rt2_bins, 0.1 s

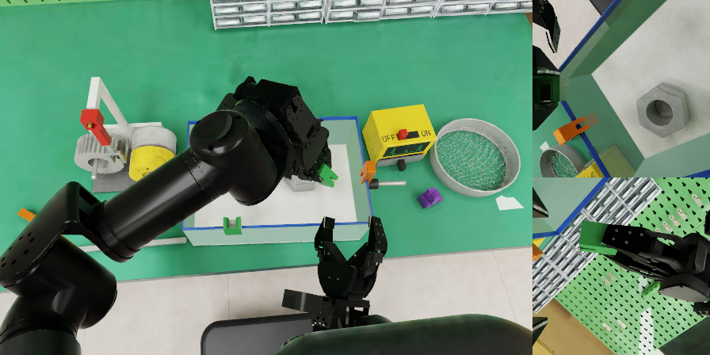R 361 -118 204, 95 -22 20, -30 -64 71, 91. L 442 -67 237, -9 -42 -90, 80 -57 19, 24. Camera 151 58 862, 41 -4 -91, -10 -99 0

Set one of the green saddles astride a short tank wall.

0 134 129 128 133 139 130 0 134 138 126 133 122 119 255
